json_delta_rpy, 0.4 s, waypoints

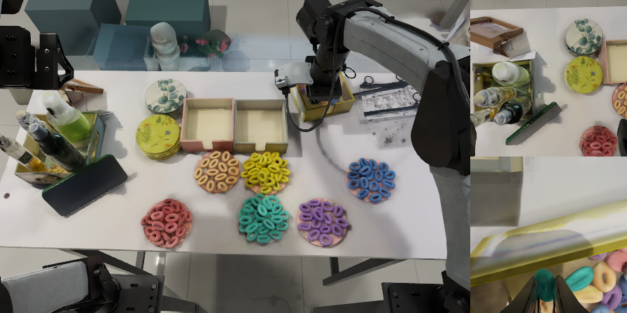R 440 -104 38, 7 2 -100, 100 5 7, 13. L 273 352 325, 49 -1 -87, -1 -100 0, 98. Camera -23 52 679, 43 4 -90, 3 -100 -2

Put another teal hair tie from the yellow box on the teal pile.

{"right": {"position": {"x": -13.8, "y": -6.8, "z": 62.7}, "rotation": {"roll": 5.1, "pitch": -0.4, "yaw": -17.7}, "grip": 0.09}, "left": {"rotation": {"roll": 0.0, "pitch": -0.1, "yaw": 0.0}}}
